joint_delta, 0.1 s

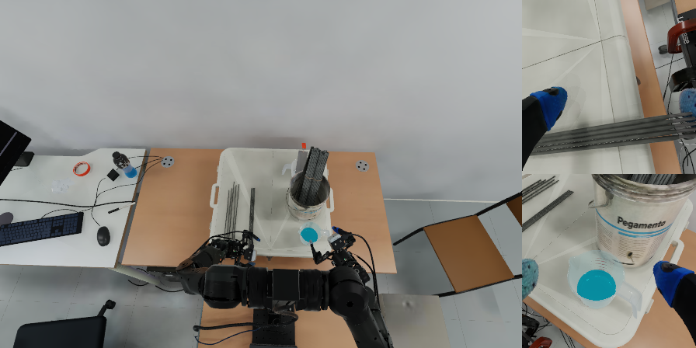R joints -44 30 12 115 16 25 -1, 222 -160 193, 80 45 -40, 52 -85 7, 93. L joints -16 -38 61 59 29 -21 -36, 190 91 9, 9 -73 -68, -92 19 -33, 92. Camera -81 45 1240, 47 3 -88, 4 -100 -1

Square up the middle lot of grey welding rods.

L538466490572481505531501
